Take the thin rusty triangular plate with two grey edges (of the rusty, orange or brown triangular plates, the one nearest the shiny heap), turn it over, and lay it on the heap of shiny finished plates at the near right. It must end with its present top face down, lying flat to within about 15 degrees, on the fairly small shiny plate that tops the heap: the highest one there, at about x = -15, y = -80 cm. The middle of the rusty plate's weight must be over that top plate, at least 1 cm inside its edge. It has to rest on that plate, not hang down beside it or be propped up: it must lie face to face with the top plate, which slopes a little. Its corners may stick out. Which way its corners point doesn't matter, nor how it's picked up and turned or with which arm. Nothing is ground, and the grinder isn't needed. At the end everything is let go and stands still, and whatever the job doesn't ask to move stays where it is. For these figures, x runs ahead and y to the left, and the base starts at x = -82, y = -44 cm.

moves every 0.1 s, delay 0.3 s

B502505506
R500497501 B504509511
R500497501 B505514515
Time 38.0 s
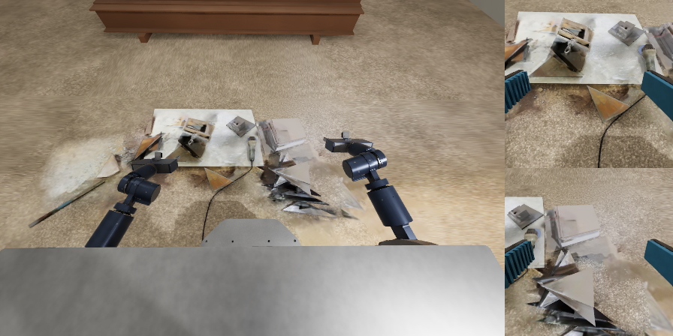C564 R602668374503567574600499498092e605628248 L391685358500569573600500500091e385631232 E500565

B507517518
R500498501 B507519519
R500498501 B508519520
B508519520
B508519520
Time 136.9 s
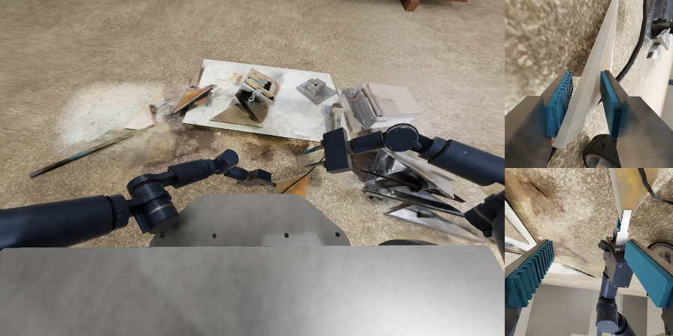C564 R560656335432572512496512401058e656585273 L530696319578563498562423487023e433602283 E500565

R506489501 L494487507501502503490
R506489501 L494488508501502503490e497490503
R504494500 L496493505e496497500
R504491500499500499500 L495494504501501502490
R506489501e501502497 L494494505
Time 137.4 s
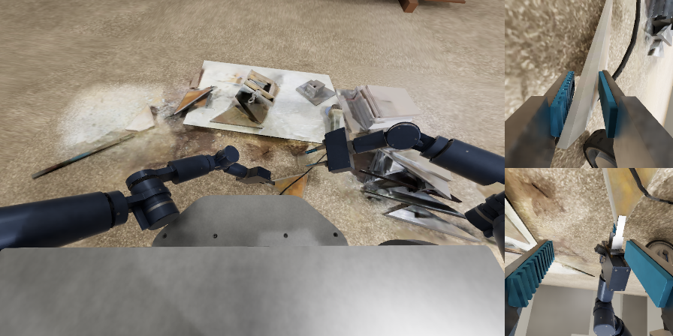C564 R561653335432573512495511401058e654584272 L527692322575566495564425483019e431599286 E500565

R507487502e501504496 L494492506501501502490e479514499
R507489500499501500500 L493494505501501503490e478517498
R507487501 L491496504502502503490e484509502
R507489501499500500500 L493496505501502503490e489505503
R507488501 L493496505501501503490
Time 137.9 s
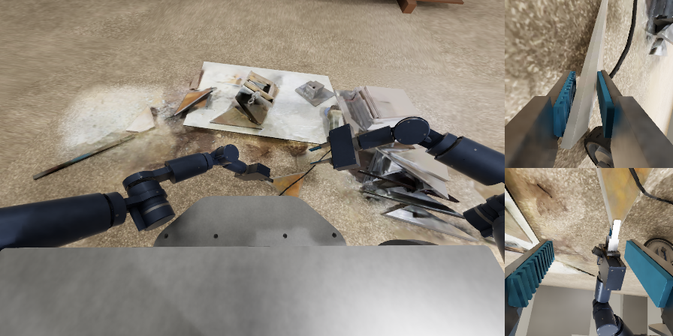C564 R564650336433573511494510401058e655584271 L525691325573568494566428480017e427601286 E500565

R507489501499500499500 L494497504
R507488502 L493497504501501502490
R507488502e500502498 L494497504501501502490e500499499
R508489501499501500500e499504497 L494496504501501502490e500501498
R508489501 L494496504501501502490
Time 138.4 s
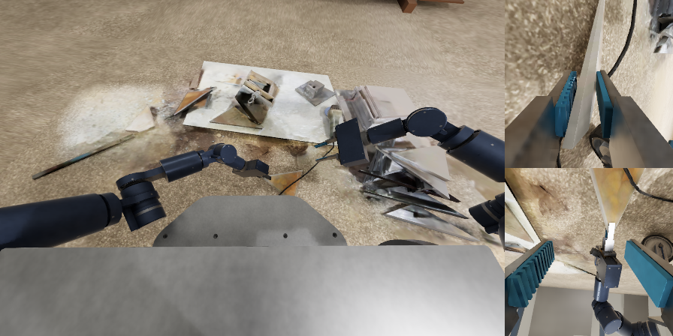C564 R568642337434574510494508401058e657581271 L522687327570571494569431477016e422603287 E500565

R507488501 L494496504501501503490
R505493501 L496498503
R505494501499500500500 L496498502
R506491501e497504501 L495497503500501501490e501501497
R507488502e497505500 L494497504501501502490e502501497
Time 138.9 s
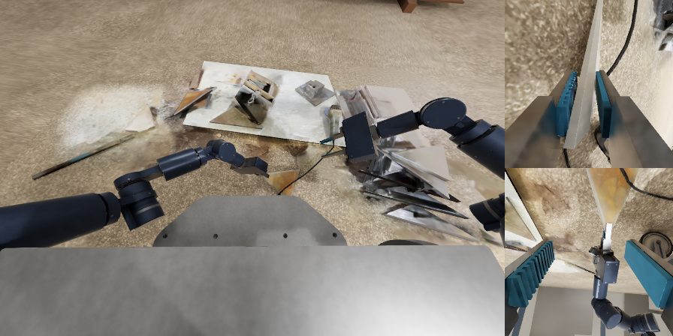C564 R571636337433574510493508401058e658581270 L519685329567574494571434475015e420604287 E500565

R507488501499500499500 L494496503501500503490
R507489501 L493497503
R507488502 L494497503501501502490
R507488501499500500500 L494496504
R505493501e496507500 L496498503
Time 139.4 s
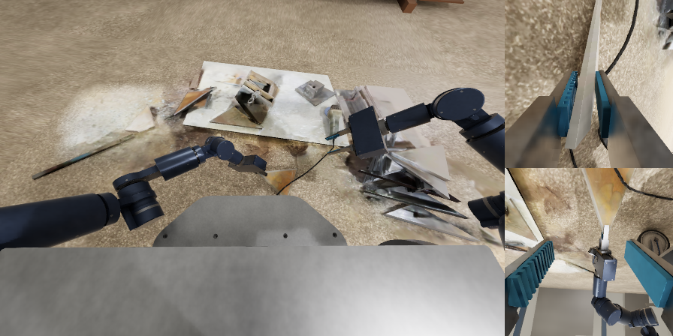C564 R575631338434575509494506400058e658581271 L516683330565576494572436473014e419604287 E500565

R505493501e495509500 L496498502500500502490e503500497
R505492500 L495496502501501503490e503500497
R507489501499501500500 L494496502
R507488501 L494496503500501502490
R508488502 L493496503500501503490e501496502
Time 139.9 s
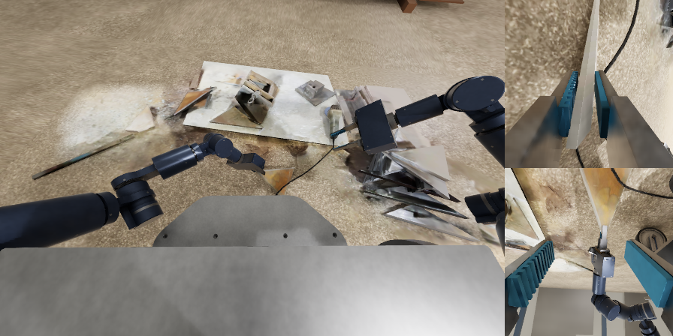C564 R578626338434575508493505400058e657581271 L514681331562578494574439471013e418604288 E500565

R508488502499500499500e495503504 L494495503501501503490
R507488501e493505505 L494496503
R503494500 L496498502
R504494501 L495498502500501502490
R506491501499500500500 L494497502
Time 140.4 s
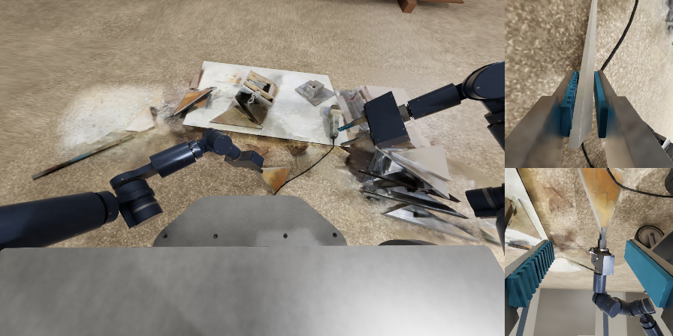C564 R582618339435575507493504400058e657579273 L511678333559580494575442468012e418603288 E500565

R508488501 L494495503500501502490
R508488502499501500500e494504505 L493496502500501503490
R507488502e493505506 L494495502500501503490
R506489501 L494496503500501502490
R507489501499500499500 L493496503500501502490
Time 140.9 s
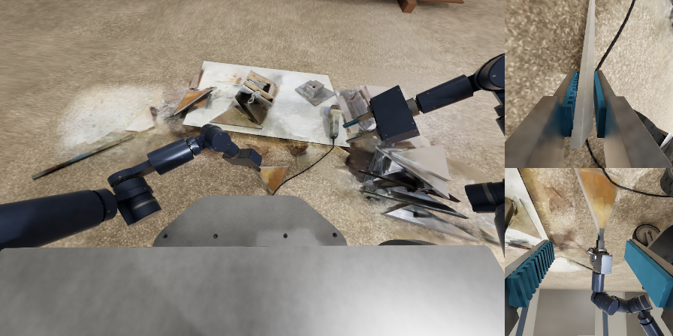C564 R585613340435575507492503400058e656578274 L508676333556582493576445467011e417602290 E500565

R504493501 L495498502e503499498
R504493501e493504505 L496497502500500502491e504500498
R507490501e492505506 L495496501500501502491
R507489501499500500500 L493496501500501502491
R507489501 L493496502500501503491
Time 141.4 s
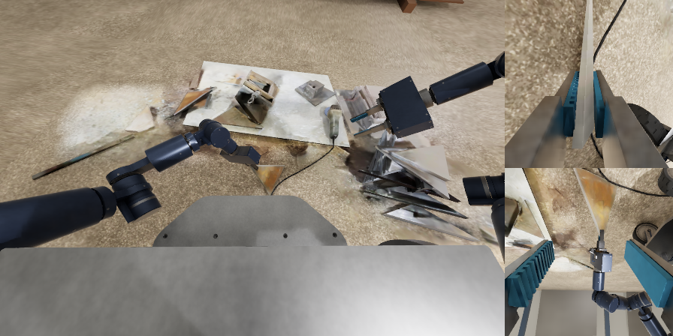C564 R588608341435576506492502400058e655578277 L506674334553584492578448465010e417601291 E500565

R507488501499500500500 L493496502
R507489501 L494495503500500502491
R507489501499501499500e493500508 L494495502500501502491
R505493501e491505507 L497497502
L494496502500500502491
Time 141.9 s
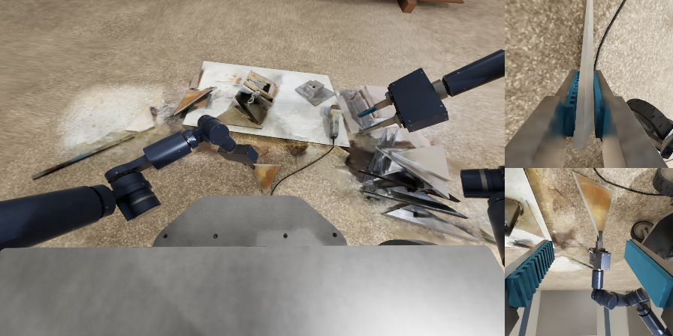C564 R591602341436576505492500400058e653577279 L501673335548587491580452463010e416600292 E500565

L490493502500501504491
L489492503500501504491
L490492503500501504491e502497501
Re492507503 L489492502501501504491e502497500
Re491508504 L489491501500501504492
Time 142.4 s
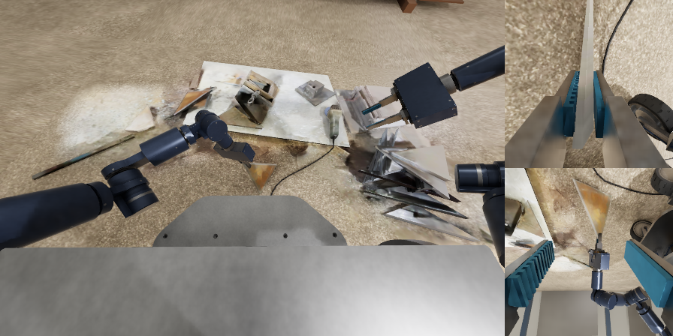C564 R592600341436577505491500400058e651578281 L496671336543590490582457461010e415598294 E500565

L489491502500502504492
L490491503500501504492
L494494502
L494493501501501502492
Re492507503 L491491501501502503492
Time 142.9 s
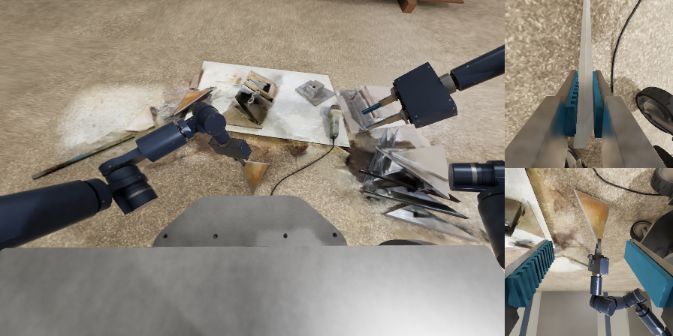C564 R592600341436577505492500400058e649579282 L489667337535593489584464460009e414596296 E500565

Re492507504 L490490502500501503492
L490490502500501503492e501498500
L492492502e502500499
L493492501501501502492
L491491501501501503492
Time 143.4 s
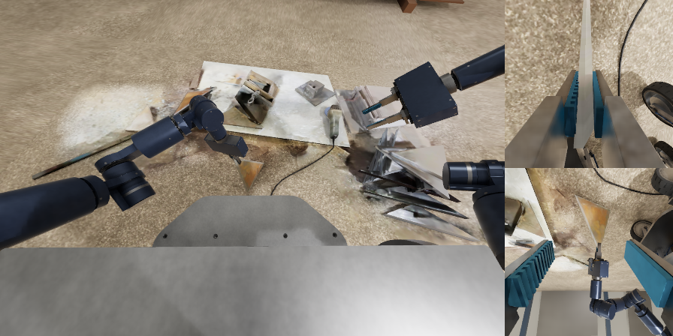C564 R592600342436577505492500400058e648580283 L484663337529595489586469459009e413594297 E500565

L489491501500501504492
Re493505503 L490490501500501503492
Re492505503 L492491501500500502492
L492492501500500503492
L490492501501501504492
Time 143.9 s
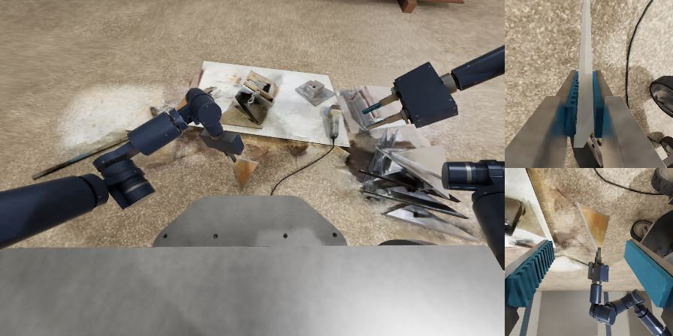C564 R593599342436577506491500400058e647581283 L479658337524596489586474457009e413592298 E500565

L490491501501501504492
L489490501500500504492
L491491501
L491492501501501503492e502499499
Re494504502 L489492501501501504492e504498499
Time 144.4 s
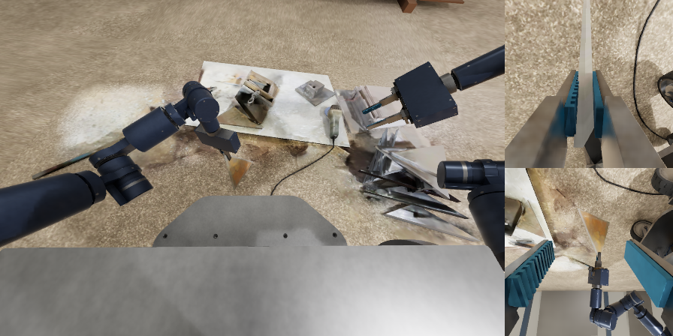C564 R592600342436577505491500400058e646582284 L474654337517598489588480457009e412590299 E500565

Re493504503 L489491501501500505492
L489491501501500505492
L491492501501501504492
L490492501500501504492
L489492501500500504492
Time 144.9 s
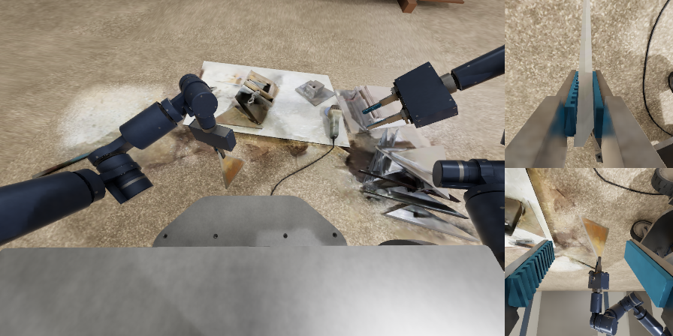C564 R592600342436577505492500400058e645583285 L468650337509599489589487456009e412589300 E500565

L489492501501500504492
L491492501501500503492
L491493501501500503492
L493495500501500503492e504501498
L497494501e505502497
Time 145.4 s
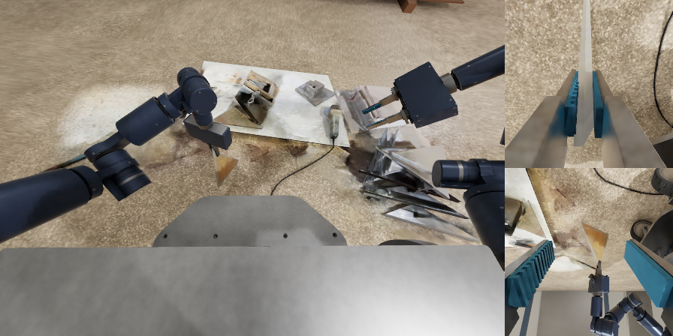C564 R592600342436577505491500400058e645583285 L463646338502599490589494455009e412587301 E500565

L500492501502500500492
Re495503502 L501492500
Re495503502 L500493501502500500492
L500494501
L500494501502500500492
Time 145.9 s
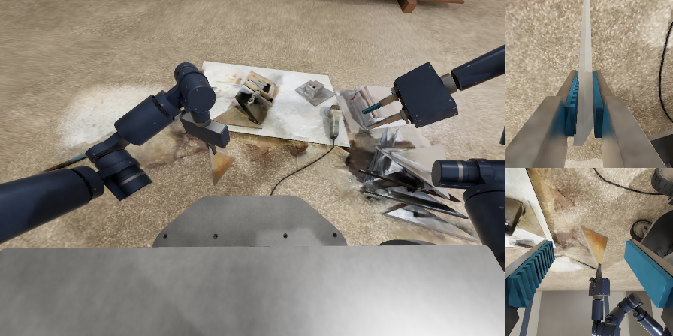C564 R593600342436577505491500400058e644583285 L461642338500600492589497455009e412587301 E500565

L500495501
L500496501502500500492
L501496500
L500496500
L500496501
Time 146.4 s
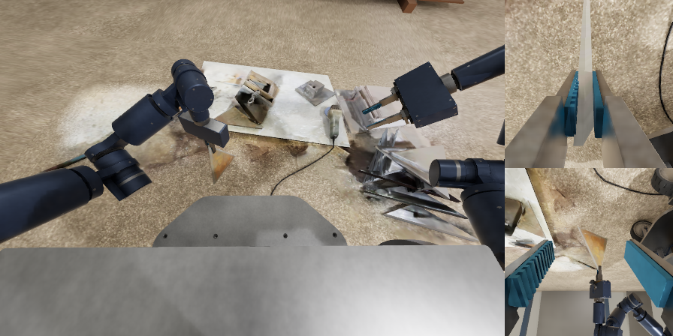C564 R592600342436577505491500400058e643584285 L461640338499600495589498455009e412587301 E500565

L501496501501500499492
L501497501e502503497
L500498501
L500497500501500500492
L500497500
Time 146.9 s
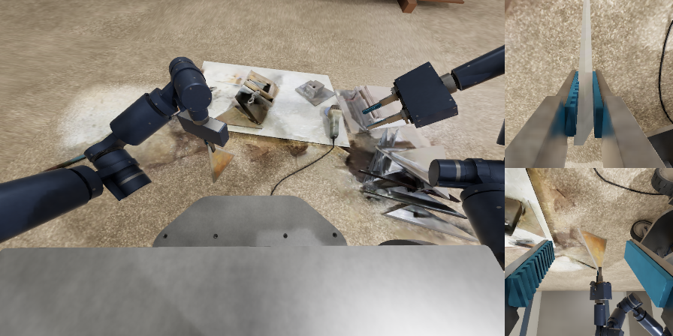C564 R592600342436577505491500400058e643584285 L461638338500600496589498455009e412587301 E500565

L501498501
L501498501501500500492
L500497501
L500497501
L500497501501500500492
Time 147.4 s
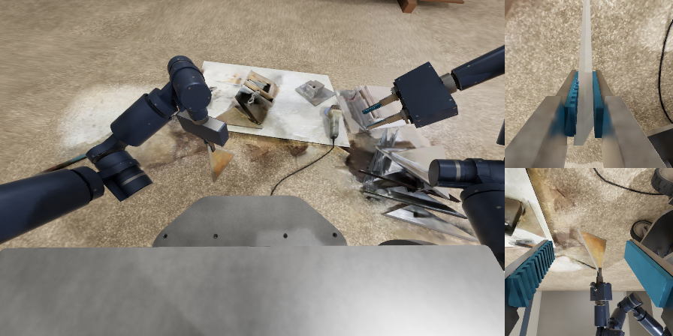C564 R592600342436577505491500400058e643584285 L461637338500600497589499455009e412587301 E500565

L501497501
L501498500
hold
hold
hold
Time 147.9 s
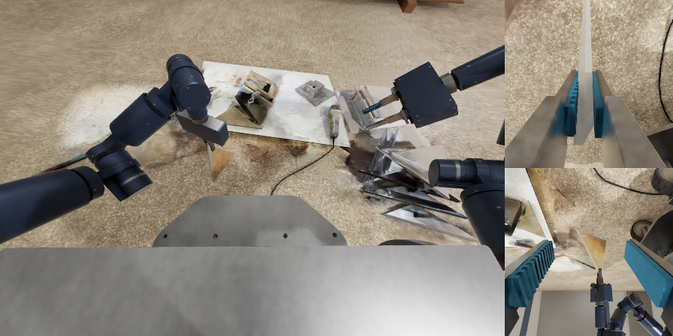C564 R592600342436577505491500400058e643584285 L461636338500600498589499455009e412587301 E500565

hold
L500500501501506500492
L500500501501512500492
L500500500500520500492
L500500500500526500492
L500500501500533500492
L499500501500538500492
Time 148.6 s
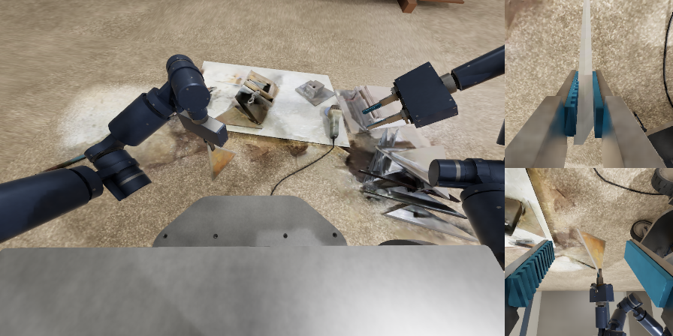C564 R592600342436577505491500400058e643584285 L461636338500600499579500439009e411586302 E500565

L499499500500534500492e498500500
L499500500500529500492e501503499
L500501500500521499492
L500500500500515499492
L495496502501508500492
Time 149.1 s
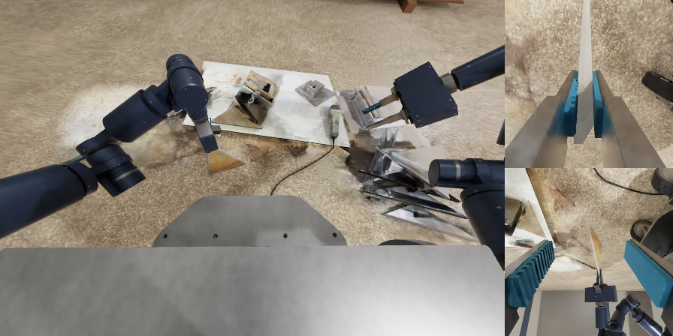C564 R592600342436577505491500400058e643584285 L461636338499600499528499404009e409584303 E500565

L491492504501503501492e500503499
L490491504502502501492e499504498
L491492503502502500492
L494495502
L493495503501501500492
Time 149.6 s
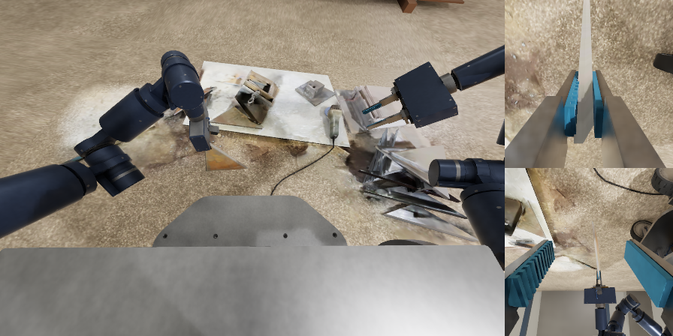C564 R592600342436577505491500400058e643584285 L458633339499600501513501401009e407584303 E500565

L491493504501502500492
L489491504501502500492
L489491504501502500492
L489491504502502500492
L491492504
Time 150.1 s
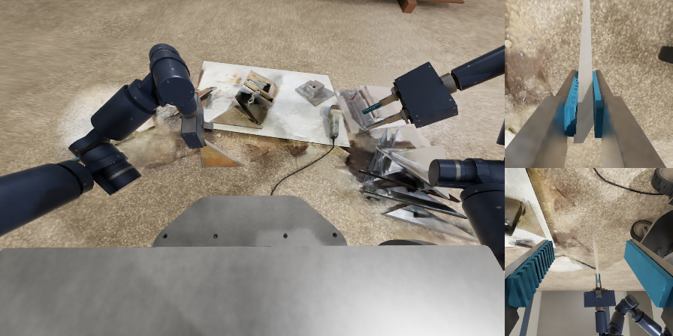C564 R592600342436577505491500400058e643584285 L453629341499600502510503401009e404583304 E500565

L491493504501502500492
L490492504502503500492
L489491504
L489491504501502501492
L489491504502502501492
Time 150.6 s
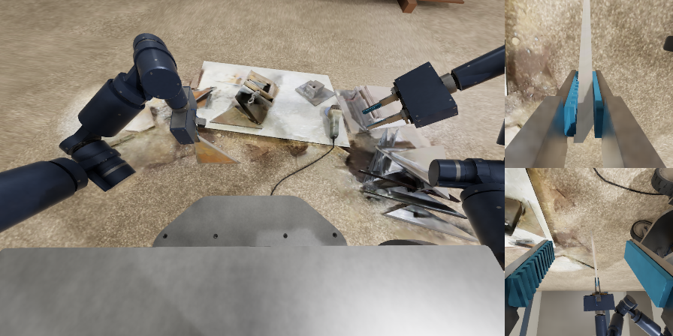C564 R592600342436577505491500400058e643584285 L448625343499600505505505400009e400582305 E500565

L489491504502502500492
L492494503e487492503
L492494503501501500492e487491503
L490492504502502500492
L489491504502502500492
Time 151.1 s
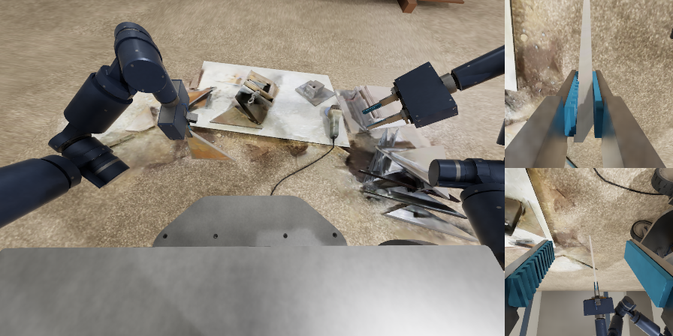C564 R592600342436577505491500400058e643584285 L443621344499600508502508400009e396580306 E500565

L489491504501502500492
L489491504501502500492
L489491504502502500492
L492494503
L492493503501502500492e490491501
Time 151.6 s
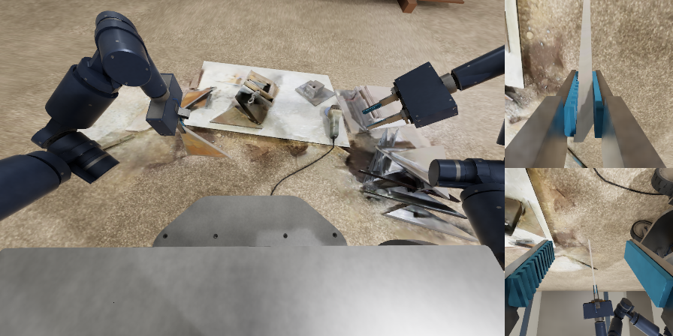C564 R592600342436577505491500400058e643584285 L438617346499599510497510401009e390576307 E500565

L491492504502502501492e488490502
L490491505502502501492
L489491504502502500492
L489491504
L489491504501502500492
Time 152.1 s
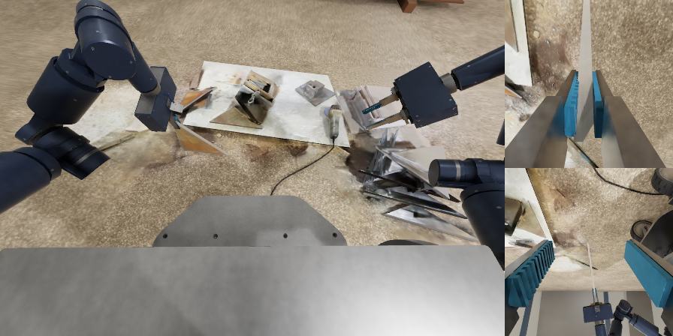C564 R592600342436577505491500400058e643584285 L433613348499599513494513401009e386573307 E500565

L492493503
L492493504502501500492
L490492504502502500492
L489491504502502500492
L489491504502502500492
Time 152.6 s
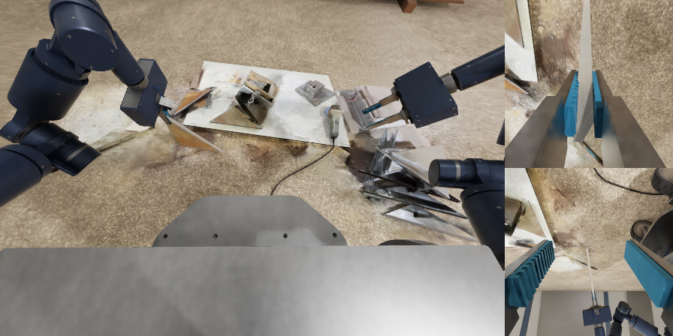C564 R592600342436577505491500400058e643584285 L429608350500599515490515402009e381570307 E500565

L489491504
L489491504501502500492
L492493503
L492493503502501500492
L490492504502502500492
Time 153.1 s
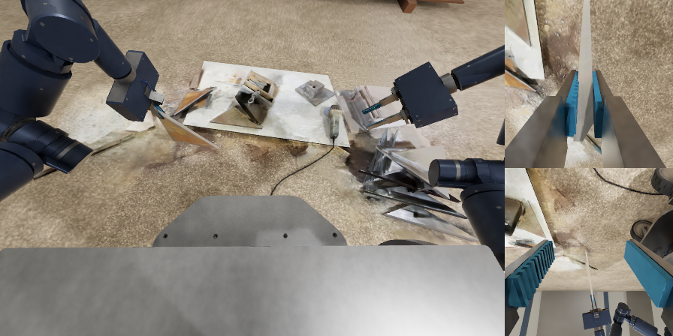C564 R592600342436577505491500400058e643584285 L423604352500598518485518403009e378568306 E500565

L490491505502502500492
L489491504502502500492
L489491504
L489491504501502500492
L492493503
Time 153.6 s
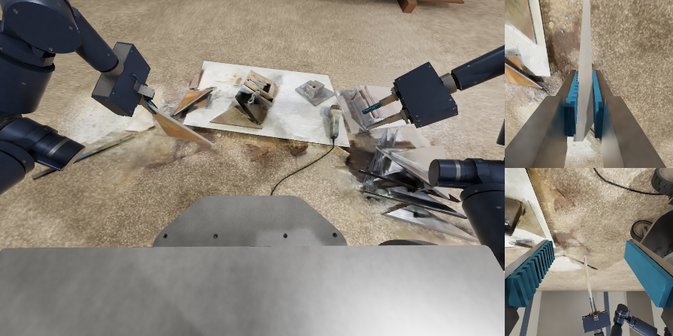C564 R592600342436577505491500400058e643584285 L418600353501598521482521404009e374566306 E500565

L497497502
hold
hold
hold
B501495497
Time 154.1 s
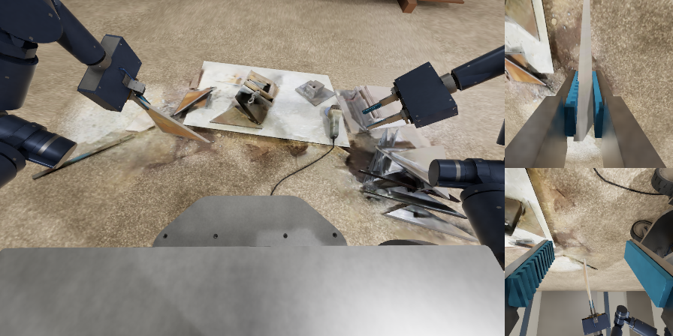C564 R592600342436577505491500400058e644584285 L414597355501598522480521404009e372564305 E500565

B501490494
B502485492
B502482491
B503480491
B503480490
B503480489
B503479489
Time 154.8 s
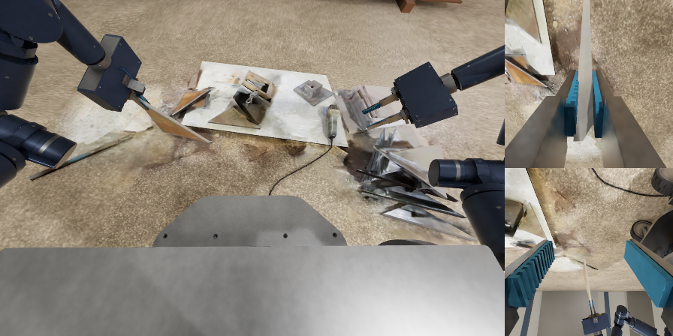C564 R595602344436577505493500400058e647586288 L417600354501598522482521404009e375566304 E500565

B503479489
B503479489
B503480489
B504480489
B504480489
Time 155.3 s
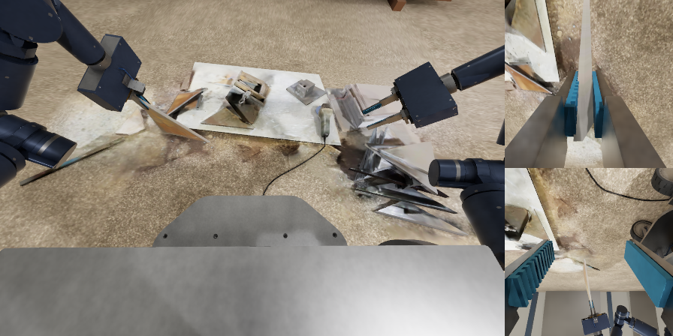C563 R596600346436577505493500400058e647584290 L418598357501598522481521404009e375564307 E500565

B504480489
B503480489
B503479489
B503480489
B503479489
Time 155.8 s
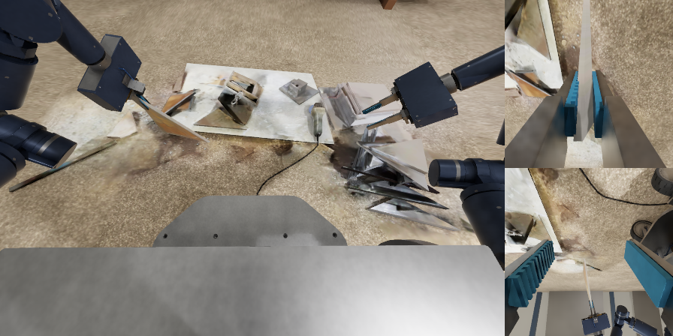C564 R595602342436577505492500400058e647586286 L417600354501598522481521404009e374567304 E500565

B503480489
B503480489
B503480489
B503480489
B504479489
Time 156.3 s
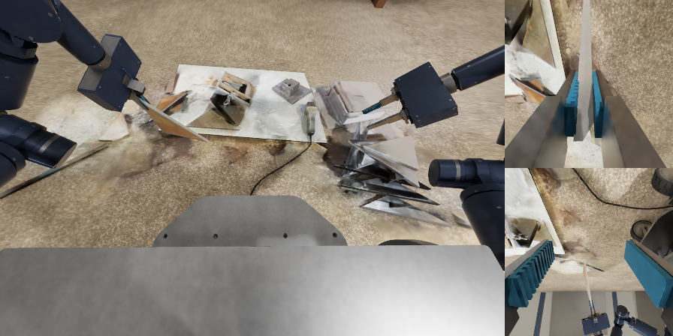C564 R597601341436577505492500400058e648585285 L419599353501598522481521404009e376566303 E500565

B504479489
B504479489
B503479489
B503480489
B503480489
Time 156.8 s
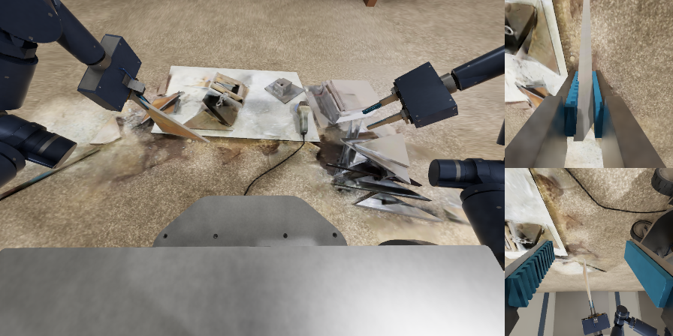C564 R595602342436577505491500400058e646586285 L417599355501598522480521404009e374566305 E500565

B503480489
B503480489
B503480489
B503480489
B504480489
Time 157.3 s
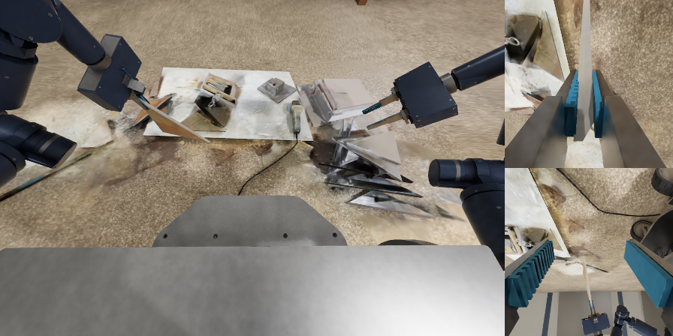C564 R592601342436577505492500400058e643585287 L414599355501598522481521404009e371565305 E500565

B504480489
B504480489
B503480489
B503480489
B503480489
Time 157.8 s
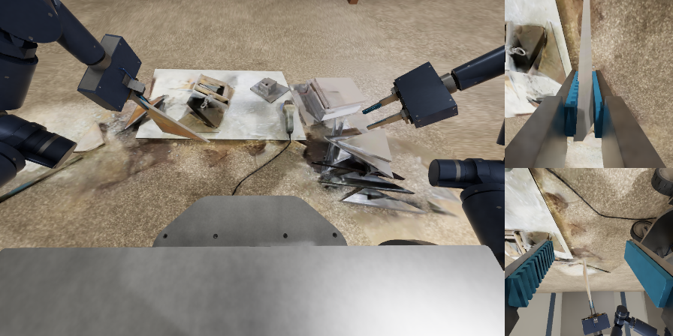C564 R594600340436577505492500400058e645584284 L416598352501598522481521404009e373565302 E500565

B503479489
B504479489
B504479489
B504480489
B503480489
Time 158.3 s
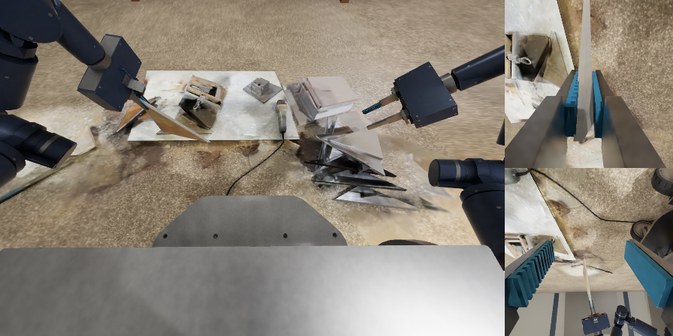C564 R594601342436577505492500400058e646586287 L416599354501598522481521404009e373566305 E500565

B503480489
B503480489
B503480489
B503480489
B503480489
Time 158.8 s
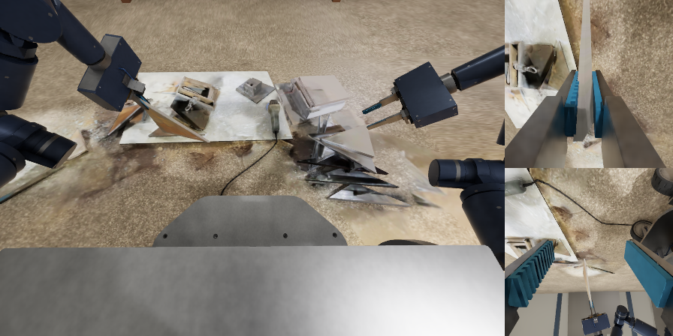C564 R594601344436577505493500400058e645585288 L416598355501598522481521404009e373565305 E500565

B504480489
B504480489
B504480489
B503480489
B503480489
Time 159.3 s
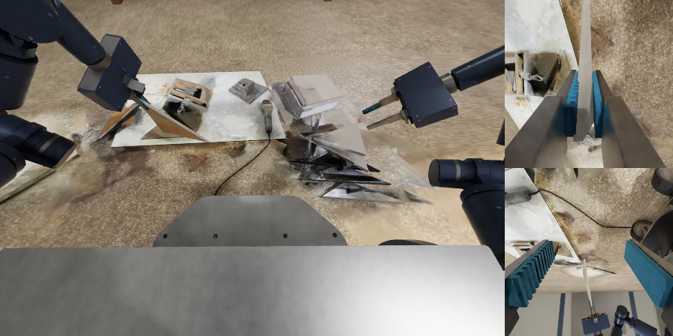C565 R593601340436577505492500400058e644585284 L415598352501598522481521404009e372565302 E500565

B503480489
B503480489
B504480489
B504479489
B504479489
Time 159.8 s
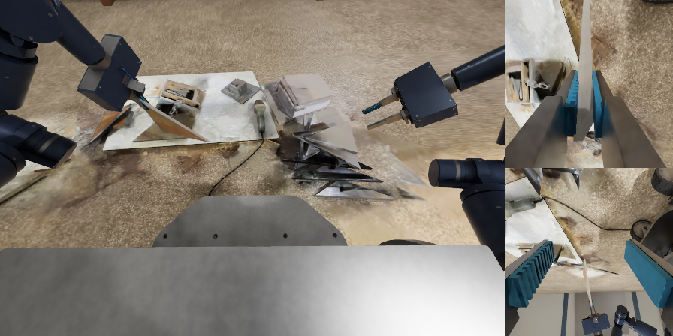C564 R597605342436577505493500400058e648589286 L419603352501598522482521404009e376569302 E500565

B503479490
B503480489
B503480489
B503480489
B503480489
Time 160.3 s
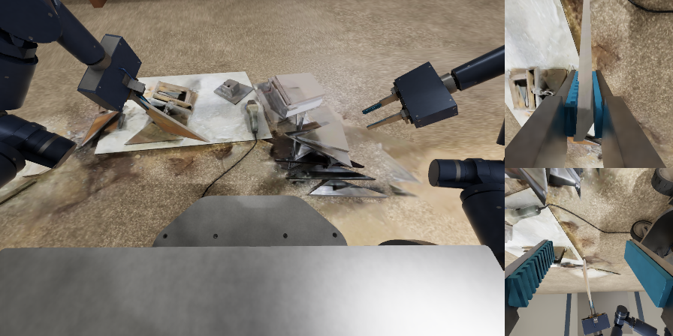C564 R594603341436577505491500400058e645587285 L416601354501598522480521404009e373567305 E500565

B503480489
B503480489
B503480489
B503480489
B503480489
